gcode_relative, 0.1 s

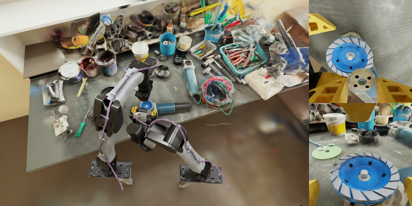R 316 71 82, 99 -14 -7, -14 -99 4, 92. L 360 68 154, 3 -4 -100, 97 -23 4, 27. Camera -120 -10 964, 48 3 -88, 5 -100 -1

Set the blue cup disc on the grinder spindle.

T1 G91 G1 X0.1 Y0.0 Z0.7 A0.1 B-0.3 C-0.2 S93.0
T2 G91 G1 X-2.3 Y-0.7 Z-4.3 A0.0 B0.2 C0.0 S10.5
